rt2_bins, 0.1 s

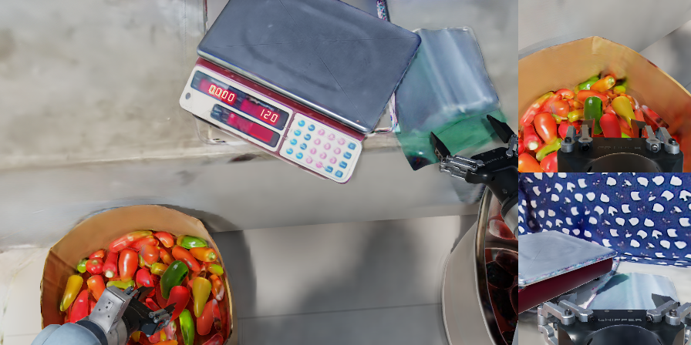R 539 -347 558, 93 24 -29, 24 -97 -1, 104. L 333 195 306, 42 -33 -85, -61 -79 0, 53. Camera 127 23 1381, 39 -3 -92, -8 -100 0

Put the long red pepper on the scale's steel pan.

0 128 128 128 128 128 128 0 125 130 122 130 128 128 123
